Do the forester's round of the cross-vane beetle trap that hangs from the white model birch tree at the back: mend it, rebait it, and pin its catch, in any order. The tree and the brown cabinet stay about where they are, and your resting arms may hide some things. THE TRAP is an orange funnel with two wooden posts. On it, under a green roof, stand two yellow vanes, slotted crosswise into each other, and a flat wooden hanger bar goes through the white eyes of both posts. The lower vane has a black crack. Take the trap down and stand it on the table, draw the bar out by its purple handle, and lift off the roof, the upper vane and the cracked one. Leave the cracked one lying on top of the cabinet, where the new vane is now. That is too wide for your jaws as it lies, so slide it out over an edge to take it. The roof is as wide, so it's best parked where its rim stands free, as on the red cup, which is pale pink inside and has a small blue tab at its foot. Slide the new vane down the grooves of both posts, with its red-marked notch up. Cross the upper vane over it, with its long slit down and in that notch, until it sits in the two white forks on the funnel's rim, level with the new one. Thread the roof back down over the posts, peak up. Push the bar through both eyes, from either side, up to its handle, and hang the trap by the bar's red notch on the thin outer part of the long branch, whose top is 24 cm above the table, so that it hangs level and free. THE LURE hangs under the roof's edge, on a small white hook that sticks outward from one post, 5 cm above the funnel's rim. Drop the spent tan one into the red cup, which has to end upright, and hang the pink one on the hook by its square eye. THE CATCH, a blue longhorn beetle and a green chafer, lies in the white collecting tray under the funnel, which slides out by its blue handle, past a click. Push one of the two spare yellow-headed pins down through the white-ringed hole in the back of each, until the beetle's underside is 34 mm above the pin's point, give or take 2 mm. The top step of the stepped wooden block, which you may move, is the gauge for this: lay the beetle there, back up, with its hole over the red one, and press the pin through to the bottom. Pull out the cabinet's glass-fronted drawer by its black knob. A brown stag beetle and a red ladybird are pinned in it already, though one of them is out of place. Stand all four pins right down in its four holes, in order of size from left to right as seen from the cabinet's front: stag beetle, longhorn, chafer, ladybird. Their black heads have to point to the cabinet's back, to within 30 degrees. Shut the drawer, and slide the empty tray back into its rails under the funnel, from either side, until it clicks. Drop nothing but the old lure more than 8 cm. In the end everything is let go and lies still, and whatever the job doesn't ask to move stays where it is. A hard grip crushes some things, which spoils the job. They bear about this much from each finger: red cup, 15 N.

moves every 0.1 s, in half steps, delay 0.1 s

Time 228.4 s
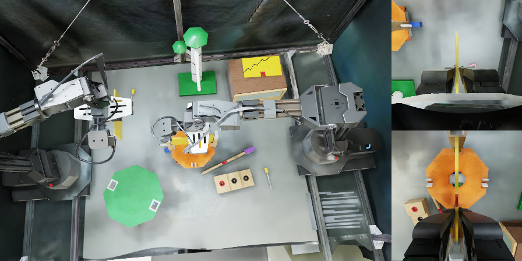C573 R498714308498600499507499400004 L435694318498600500600502507003

R502528500
R502530500
R500530498
R500528500
R500528500
